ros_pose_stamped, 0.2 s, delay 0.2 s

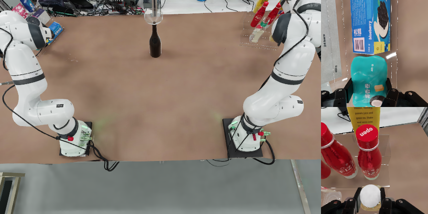R 659 -868 204, 49 -12 -86, -18 -98 3, 36. L 657 878 73, 28 48 -83, -41 -72 -56, 57. Camera -304 -4 1158, 37 -1 -93, -3 -100 -1
right_pose: {position: {x: 0.6593, y: -0.8683, z: 0.2042}, orientation: {x: 0.961, y: -0.084, z: 0.259, w: 0.039}}
right_gripper: {position: 0.0361}
left_pose: {position: {x: 0.6569, y: 0.8783, z: 0.0729}, orientation: {x: -0.924, y: 0.246, z: -0.075, w: 0.282}}
left_gripper: {position: 0.0567}

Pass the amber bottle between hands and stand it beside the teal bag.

right_pose: {position: {x: 0.6383, y: -0.8572, z: 0.2412}, orientation: {x: 0.962, y: -0.087, z: 0.256, w: 0.029}}
right_gripper: {position: 0.0001}
left_pose: {position: {x: 0.6282, y: 0.8619, z: 0.0900}, orientation: {x: -0.928, y: 0.237, z: -0.063, w: 0.281}}
left_gripper: {position: 0.0564}
